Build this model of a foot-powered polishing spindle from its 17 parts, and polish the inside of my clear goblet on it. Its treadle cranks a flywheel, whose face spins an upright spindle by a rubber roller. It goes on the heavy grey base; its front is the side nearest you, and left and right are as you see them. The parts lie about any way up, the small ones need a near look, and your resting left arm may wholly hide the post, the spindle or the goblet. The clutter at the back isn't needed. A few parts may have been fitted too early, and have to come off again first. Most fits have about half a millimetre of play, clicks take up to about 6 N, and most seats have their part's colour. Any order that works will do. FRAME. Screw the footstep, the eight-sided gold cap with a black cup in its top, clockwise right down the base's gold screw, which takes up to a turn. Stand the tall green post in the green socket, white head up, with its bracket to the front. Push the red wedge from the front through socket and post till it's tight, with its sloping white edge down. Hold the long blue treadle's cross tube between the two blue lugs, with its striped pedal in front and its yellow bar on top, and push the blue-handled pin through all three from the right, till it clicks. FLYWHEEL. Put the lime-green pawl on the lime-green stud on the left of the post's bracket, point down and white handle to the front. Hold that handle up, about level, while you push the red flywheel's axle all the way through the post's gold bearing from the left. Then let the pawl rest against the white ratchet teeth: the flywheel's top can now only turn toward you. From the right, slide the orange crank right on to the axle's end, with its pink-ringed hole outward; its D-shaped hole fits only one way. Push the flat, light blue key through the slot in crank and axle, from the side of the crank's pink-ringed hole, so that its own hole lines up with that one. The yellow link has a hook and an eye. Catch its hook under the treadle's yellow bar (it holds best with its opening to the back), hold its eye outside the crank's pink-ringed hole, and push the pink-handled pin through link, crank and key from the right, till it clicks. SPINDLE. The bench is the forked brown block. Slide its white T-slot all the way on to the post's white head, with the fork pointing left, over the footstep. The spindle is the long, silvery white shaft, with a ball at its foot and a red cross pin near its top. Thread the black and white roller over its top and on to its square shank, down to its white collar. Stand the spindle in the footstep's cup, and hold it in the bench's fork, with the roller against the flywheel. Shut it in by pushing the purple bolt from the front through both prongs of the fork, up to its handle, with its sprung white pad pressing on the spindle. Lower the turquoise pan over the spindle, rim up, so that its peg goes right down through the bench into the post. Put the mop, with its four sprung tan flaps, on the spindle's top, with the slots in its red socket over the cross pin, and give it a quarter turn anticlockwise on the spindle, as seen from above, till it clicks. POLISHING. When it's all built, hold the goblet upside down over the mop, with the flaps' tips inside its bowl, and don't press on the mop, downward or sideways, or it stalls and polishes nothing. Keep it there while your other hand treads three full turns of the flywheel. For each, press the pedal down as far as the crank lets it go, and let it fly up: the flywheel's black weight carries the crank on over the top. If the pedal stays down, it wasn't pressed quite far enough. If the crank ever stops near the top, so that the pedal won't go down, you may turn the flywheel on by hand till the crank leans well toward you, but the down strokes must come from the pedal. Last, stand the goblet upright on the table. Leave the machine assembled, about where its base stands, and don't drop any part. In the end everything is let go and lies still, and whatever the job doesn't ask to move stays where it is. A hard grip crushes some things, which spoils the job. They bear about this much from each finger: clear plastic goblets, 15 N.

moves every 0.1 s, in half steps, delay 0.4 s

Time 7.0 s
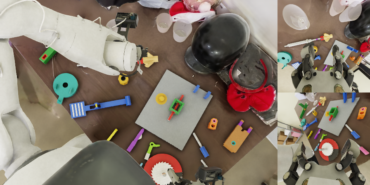C580 R536778241467549581585552504121e508756129 L495776336519592534598483492056e421669323

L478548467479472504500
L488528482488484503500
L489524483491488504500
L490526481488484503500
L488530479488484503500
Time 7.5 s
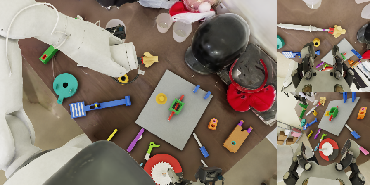C580 R536778241466549580585552504121e510755127 L489789327508598519597488521056e425673324

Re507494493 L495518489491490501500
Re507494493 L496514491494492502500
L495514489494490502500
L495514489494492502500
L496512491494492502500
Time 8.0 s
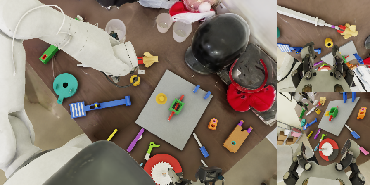C580 R536778241467549580585552504121e510754127 L485795322503600509593494535056e427677325

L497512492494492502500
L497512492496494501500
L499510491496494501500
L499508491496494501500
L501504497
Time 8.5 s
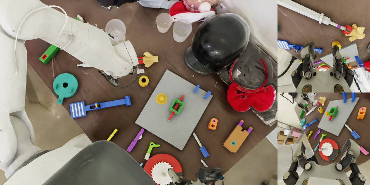C580 R536778241466549580585552504121e511754127 L483798320500600504591498542056e427679325

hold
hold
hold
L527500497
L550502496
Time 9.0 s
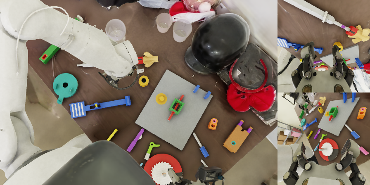C580 R536778241466549580585552504121e511754126 L482800318499600501589500546056e429680325

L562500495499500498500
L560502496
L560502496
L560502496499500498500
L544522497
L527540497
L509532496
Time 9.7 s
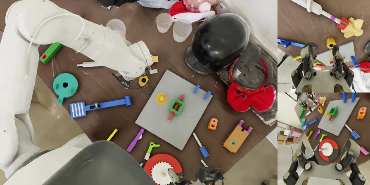C580 R536778241466549580585552504121e511754126 L495800318500600500588500547056e437682324

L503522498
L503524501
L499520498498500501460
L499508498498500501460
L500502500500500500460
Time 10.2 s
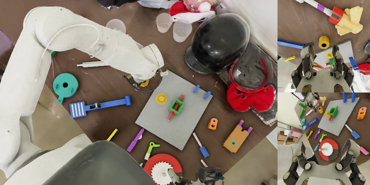C580 R536778241466549580585552504121e511754126 L503806317500600500588500547056e445687322

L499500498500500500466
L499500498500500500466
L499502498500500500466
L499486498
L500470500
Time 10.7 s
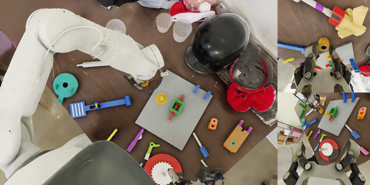C580 R536778241466549580585552504121e511754126 L503808317500600499588500547035e446689322

L502460503
L502460503
L503474501
L503488501
hold
hold
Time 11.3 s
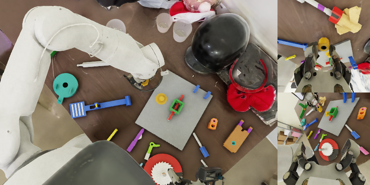C580 R536778241466549580585552504121e511754126 L502803317500600499588501547035e445686322

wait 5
L520496480
L543490460
L556488451500500500490
L538492467
L530500473
L528504474
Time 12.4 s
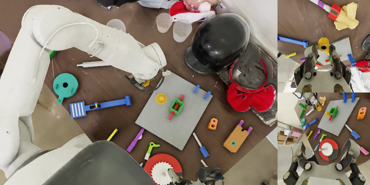C580 R536778241466549580585552504121e511754126 L505800314500600499588501548035e446684321

L529504471500498500490
L523504480e512520497
L518504483e504522499
L513504484
L511502488
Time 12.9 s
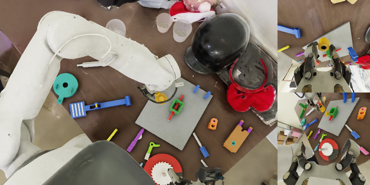C580 R536778241466549580585552504121e511754126 L514799306499600499588501548035e454685318

L512502489
L512502489
L511504488e501522502
L509504492e496526505
L503504493
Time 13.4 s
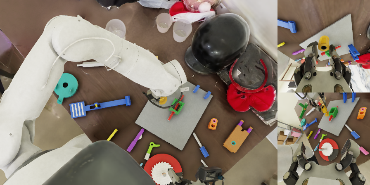C580 R536778241466549580585552504121e511754126 L518799302499600499587501549035e456688317

hold
hold
hold
hold
L500504500
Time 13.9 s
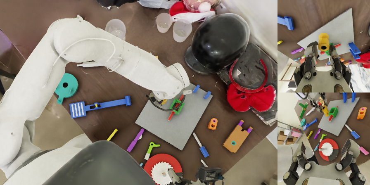C580 R536778241466549580585552504121e511754126 L520799300499600499587501549035e457691316

L500506500
L500508500
L500508500
L501506497e492518506
L501504497e492520506
L499504496
hold
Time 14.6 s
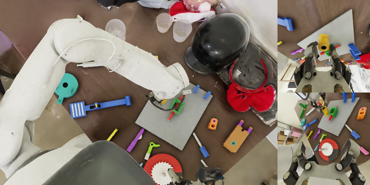C580 R536778241466549580585552504121e511754126 L520801301499600499587501549035e457692317

L501504502
L501504502
L500504500
L501504497e493516504
L501504497e492518503
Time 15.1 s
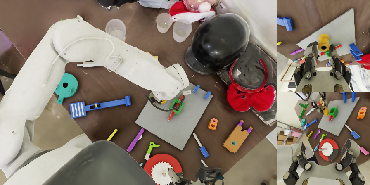C580 R536778241466549580585552504121e511754126 L520801301499600499587501549035e456695317

L501506497
L500506500
L500506500
L500504500
hold
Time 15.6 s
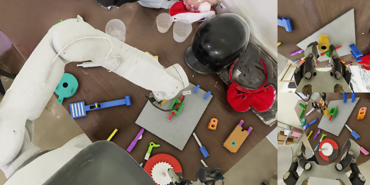C580 R536778241466549580585552504121e511754126 L520802301499600499587501549035e455697318

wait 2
L502504499
L502506499
L500506500
L500506500
L500504500
hold
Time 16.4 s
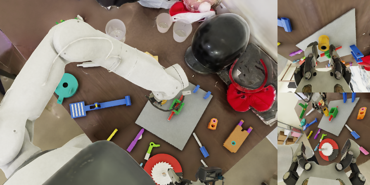C580 R536778241466549580585552504121e511754126 L520803301499600499587501549035e455698317

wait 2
L500504500
L500506500
L500506500
L500508500
L500508500
L500508500
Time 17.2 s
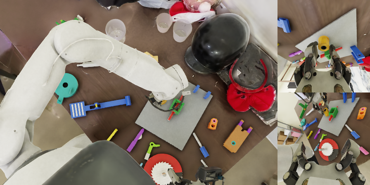C580 R536778241466549580585552504121e511754126 L520805301499600499587501549035e455699317

L500508500
L500508500
L500508500
L500508500
L500508500
L500508500
L500508500
L500508500
L500508500
L500508500
L500508500
L500506500500498500508
L500502500
L500504500500530500500
L500504500500562500500
L500502500500570500500
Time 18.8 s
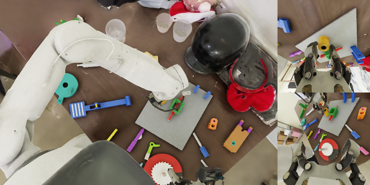C580 R536778241466549580585552504121e511754126 L520805301499600499587501549035e455699317

L500502500500568500500
L500502500500538500500e513480494
L500502500500506500500e513478494
hold
hold
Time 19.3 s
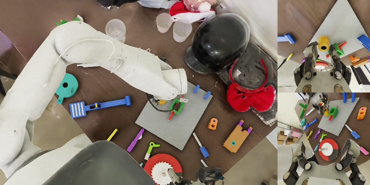C580 R536778241466549580585552504121e511754126 L520805301499600499600501507035e456699317

hold
L500502500500500500514
L500502500500500500510
L498500501500500500506
hold
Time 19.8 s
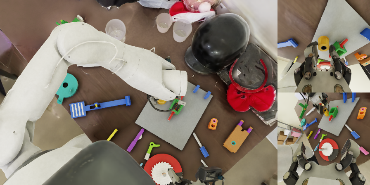C580 R536778241466549580585552504121e511754126 L520805301499600499600501498035e457696316

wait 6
L500476500502500499500
L502450499504500499500
L503460498519502499500e529438478
L506484494532502501500e554442459
L498498494539504505510
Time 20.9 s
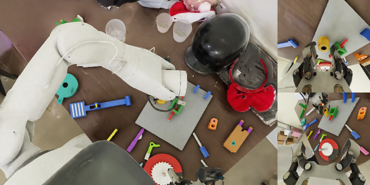C580 R536778241466549580585552504121e511754126 L520805301499600499600501498045e458695316

L501500494538504503510
L500500493521504503507
L499500496506502501500e514490486
Le506490494
hold
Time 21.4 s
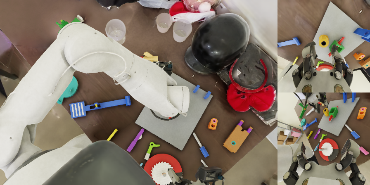C580 R536778241466549580585552504121e511754126 L520799300498598519600502499049e465686310

hold
hold
L501512502
L501522504
L497526507
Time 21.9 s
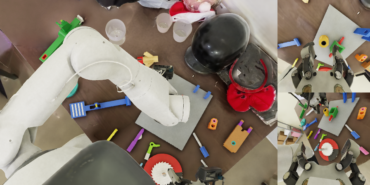C580 R536778241466549580585552504121e511754126 L520799300497596528600503498055e469685306

L498520504
L498518504e511498491
L498510501e511492488
L500508507
L502510506
L499516506
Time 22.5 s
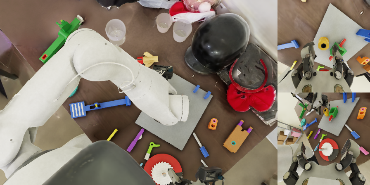C580 R536778241466549580585552504121e511754126 L520803300498596527600503498055e470687306

L499512503
L498506501499500498460e506494494
L500502500499500498460e506492494
L499498503501500502460
L499500503501500502463
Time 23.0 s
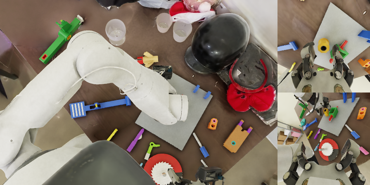C580 R536778241466549580585552504121e511754126 L520806301498596528600503498055e471687305

L501500504500500500463
L499500503500500500463
hold
hold
hold
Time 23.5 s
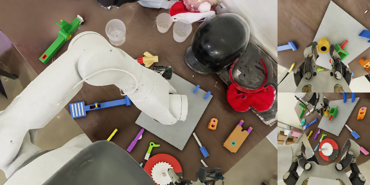C580 R536778241466549580585552504121e511754126 L520807301498596527600503498038e472687304

hold
L499500503498500497508
L499502503497500495500
L499502503498530497500
L501502502499560498500
L501500502499568498500
L501500502501568497500e498468497
L501500502501570497500e502466492
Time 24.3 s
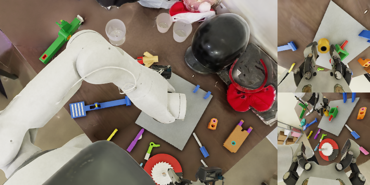C580 R536778241466549580585552504121e511754126 L520807301501597525600501493038e471686305

L502500503502570499500
L503500501500570500500
L502500499500570500500
L502500499500570500500
L502500499500570500500
